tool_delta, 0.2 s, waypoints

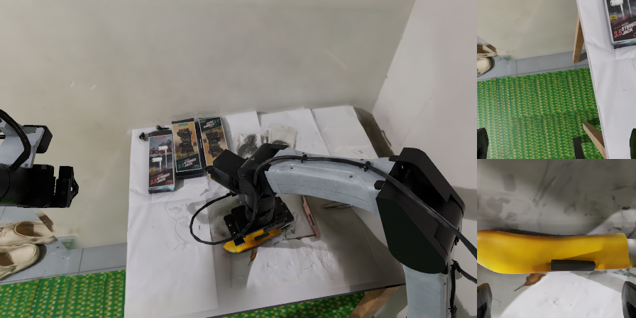R 43 687 327, 1 100 -1, 91 0 41, 89. L -347 495 321, -4 87 49, 100 4 1, 97. Camera 742, 0 79 62, 100 0 0

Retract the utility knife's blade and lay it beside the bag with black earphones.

R503497512500500499501 L500500500500500500501
